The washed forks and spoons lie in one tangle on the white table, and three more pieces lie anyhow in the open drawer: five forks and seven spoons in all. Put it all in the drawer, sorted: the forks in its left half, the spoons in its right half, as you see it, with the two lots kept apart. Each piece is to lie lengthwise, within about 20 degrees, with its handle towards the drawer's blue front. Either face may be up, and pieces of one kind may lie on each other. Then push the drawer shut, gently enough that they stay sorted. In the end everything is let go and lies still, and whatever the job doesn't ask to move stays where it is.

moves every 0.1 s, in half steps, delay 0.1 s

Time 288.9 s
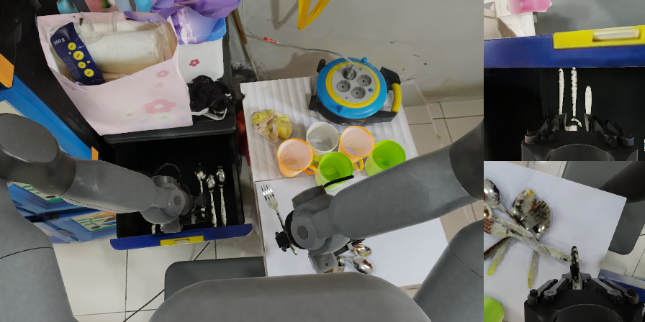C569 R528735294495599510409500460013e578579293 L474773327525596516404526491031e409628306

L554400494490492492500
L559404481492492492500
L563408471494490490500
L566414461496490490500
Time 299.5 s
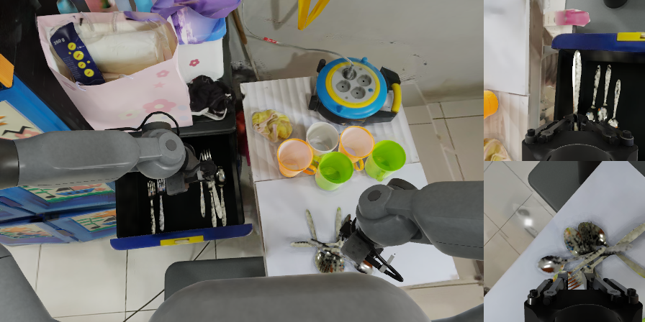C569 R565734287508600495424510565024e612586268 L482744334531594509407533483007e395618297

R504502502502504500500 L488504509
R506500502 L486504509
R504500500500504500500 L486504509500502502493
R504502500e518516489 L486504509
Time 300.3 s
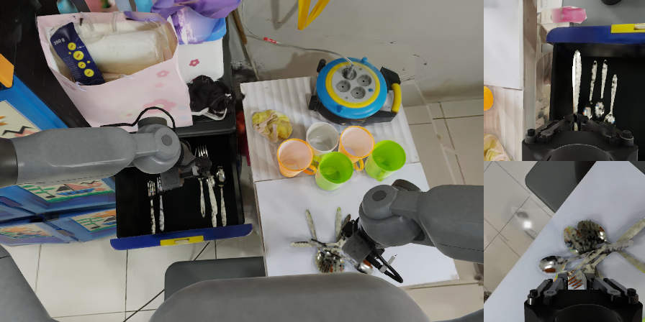C569 R567734288508600495427510568024e617590266 L479744337531595509407532485007e395618297

R504500500 L490504506
R502502500504550496500e531536485 L494502504
R502502500508596494500e549562476 L494502502
R488502497510604500500 L494502502
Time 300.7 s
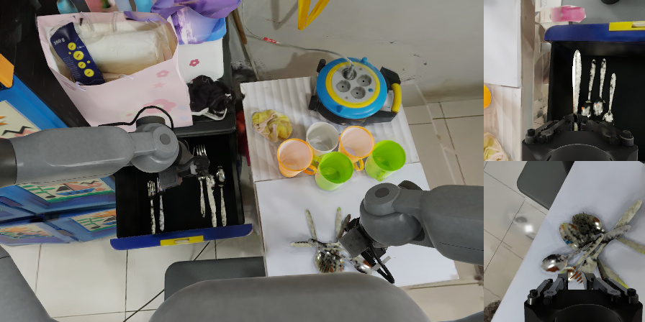C569 R569734288511599495457509590024e618591265 L479745337531595509407532484007e395618297

R490502500510604498500 L496502502
R498500500506558498500e436430537 L496502502
R520500503504526492500e451450526 L496502500
R518500499500504494500 L496502500
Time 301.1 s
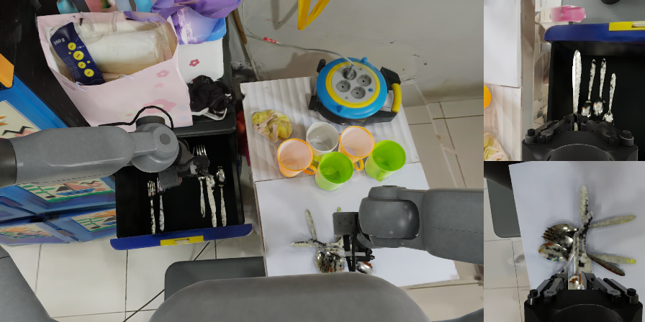C569 R567734287508600495501505600024e616589267 L479745337531595509407532484007e395618297

R504500500 L496502502
L496502502
L496502500
L496502500
L496502500
L496502500
L496502500
L496502502
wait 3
L492516506e504506504
L477558515e513522513
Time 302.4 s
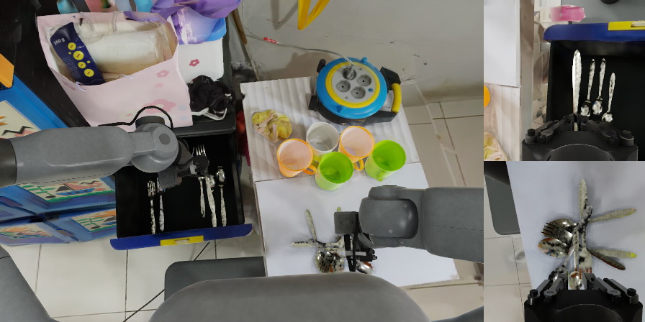C569 R567734287509599495502505600024e614587267 L478746338531595510407532484007e396620298

L449614522496498502493e525546527
L419660524494498504493e536568534
L397684519496502506493e544584534
L382686503496508508493e545592530
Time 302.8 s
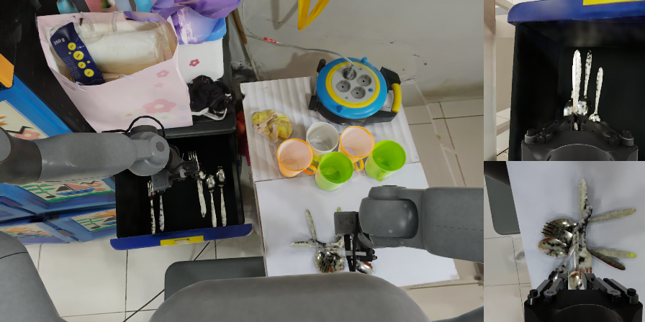C569 R567734287509599495502505600024e614587267 L465775342531595507406532485007e401631302

L381668489494514508493e547592522
L393638483496516508493e543584514
L417602486498514508493e534568508
L451560488498510506493e522542503
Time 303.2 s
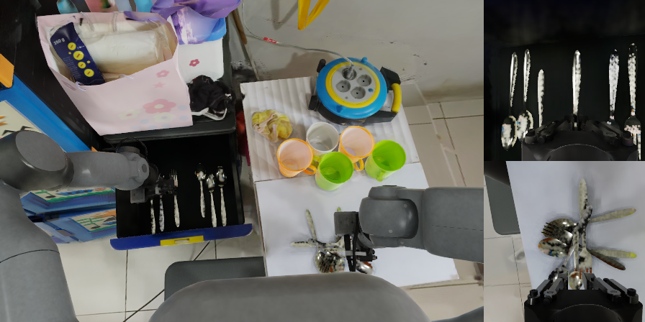C569 R567734287509599495502505600024e614587267 L444805338527596501404527495007e409647306

L482522501e510516502
L498502504
hold
hold
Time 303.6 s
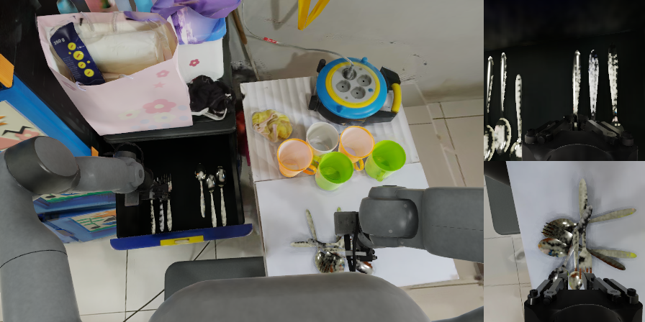C569 R567734287509599495502505600024e614587267 L442807338526597500404526496007e411650306

hold
R500504500500500500493 L502500502500500498514
R500510500500500502493 L502500500500500498510
R498512502502500504495e473478517 L500500500500500500508
R500512502e461470522
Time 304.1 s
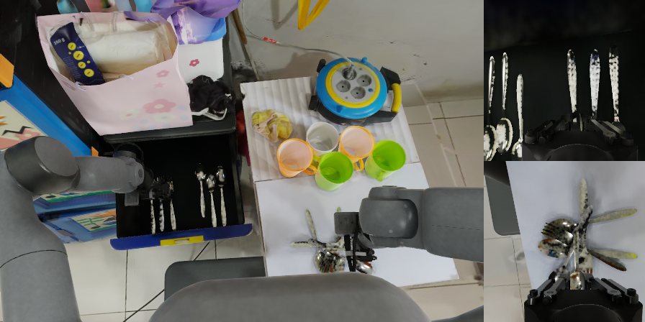C569 R566735288505600496502504600018e613587269 L443807338527596500404527496016e411650306

R512514497502498500500 L496488500
R506520500 L494478500
R502516498500500502500e469484523 L492482500
R498514500502500504500e461476526 L494484496
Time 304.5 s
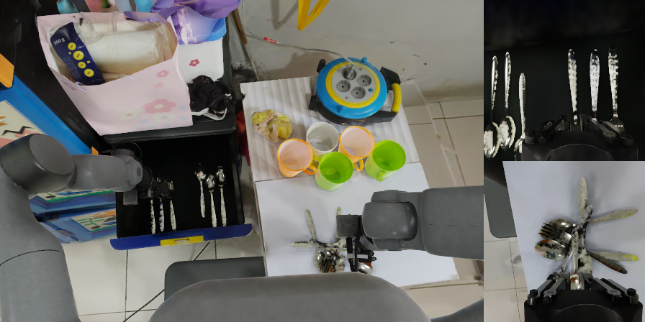C569 R566739288503600497501503600018e609585273 L442803338527596501404527496016e410647307

R510512500 L492482494e502478504
R506514496500500502500 L492480498e502476504
R502514498 L494482498
R502508500e479492515 L498490498
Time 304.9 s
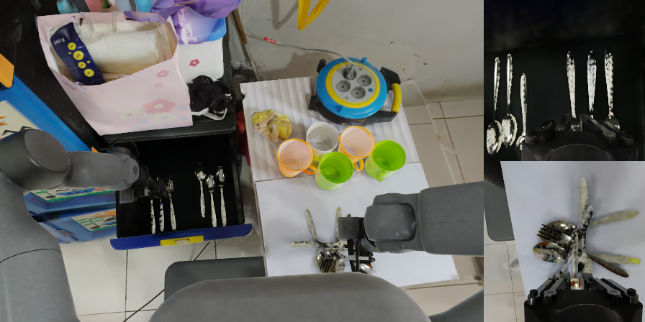C569 R567741288502600498501502600018e605583276 L441800338527596500404527496016e410643307

R500506500502500502500e475488517 L496490498
R506508500 L496488498
R504508496500500502500 L494488500
R500506498 L494490498
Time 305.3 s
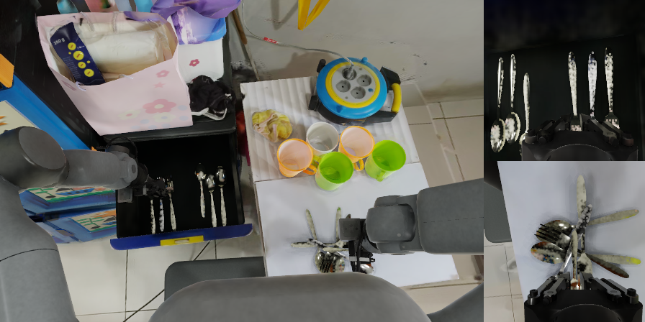C569 R567742288501600499501501600018e603583278 L441798338527596501404527496016e409641307

R500506500 L496490496
R500506500e492500508 L496490498
R498506502502500502500e492500508 L496492498
R502506502 L494492498
